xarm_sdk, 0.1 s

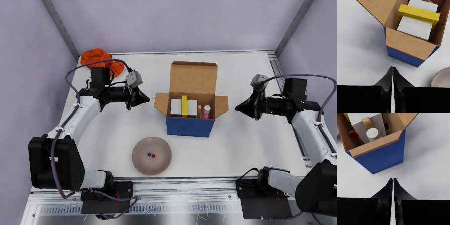R 271 -217 180, 44 81 -39, 86 -50 -6, 0. L 313 141 191, 26 -90 -35, -96 -28 1, 0. Camera -137 47 855, 50 1 -86, -1 -100 -2
right.set_servo_cartesian([271.4, -217.0, 179.8, -171.2, -66.4, 51.9])
right.set_gripper_position(0)
left.set_servo_cartesian([313.3, 140.7, 190.7, 179.0, -69.7, -73.1])
left.set_gripper_position(0)

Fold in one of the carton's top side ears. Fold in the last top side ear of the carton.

right.set_servo_cartesian([272.4, -214.1, 198.0, -180.3, -69.7, 62.3])
left.set_servo_cartesian([313.4, 140.7, 190.8, 179.1, -69.7, -73.1])
